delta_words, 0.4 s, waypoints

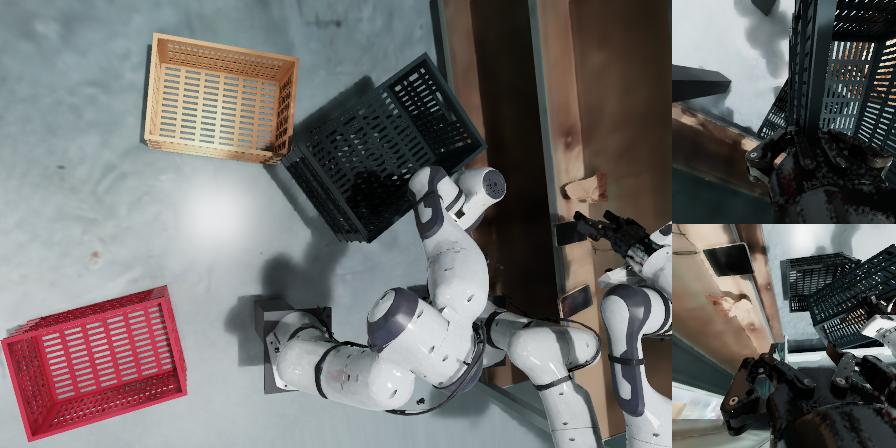R 969 979 -9, 0 88 48, -100 1 -3, 88. L 661 1281 50, -1 100 -2, -61 1 79, 15. Camera 1901, 30 95 -3, 95 -30 0

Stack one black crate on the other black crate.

L right 79 down 43 near 26 tipaway 1 cw 29 tipright 1 close 15
